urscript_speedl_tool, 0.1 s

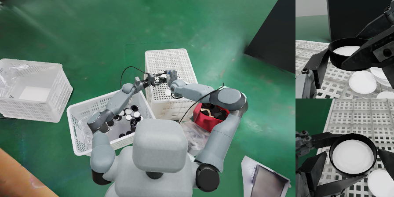R 153 1017 864, -18 59 78, 97 0 23, 73. L 152 1022 865, 90 -1 43, 43 0 -90, 63. Camera 1496, 2 84 54, 100 -2 0

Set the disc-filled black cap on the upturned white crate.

speedl(in_tool([0.000, 0.000, 0.000, 0.00, 0.00, 0.00]), a=5) # right
rq_move(74) # right
speedl(in_tool([0.000, 0.000, 0.000, 0.00, 0.00, 0.00]), a=5) # left
rq_move(126) # left
